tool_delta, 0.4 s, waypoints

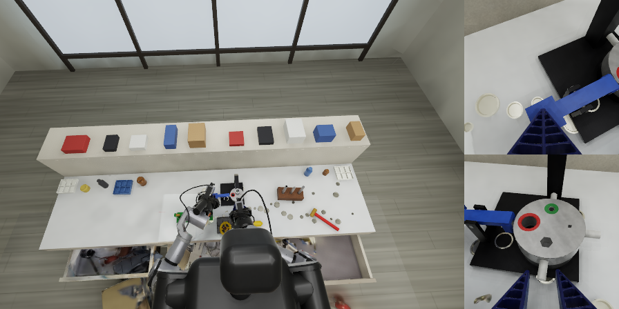R 28 1271 375, -19 57 80, 97 0 23, 29. L -112 1257 427, 26 70 67, 93 0 -36, 0. Camera 1317, 0 87 49, 100 0 0

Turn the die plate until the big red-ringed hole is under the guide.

R500501501500500500484 L487501507500499500500
